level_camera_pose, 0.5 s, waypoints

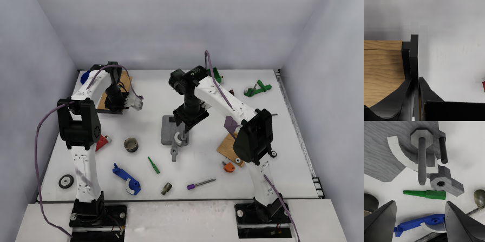R 14 708 412, 0 100 -2, 62 -1 -79, 44. L -303 791 548, 3 100 1, -9 1 -100, 6. Camera 852, 1 85 53, 100 -1 0
R503677353500600498562499421044 L424698387503600501491501400006

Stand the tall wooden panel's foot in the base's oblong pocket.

L424695389501600504491504401000
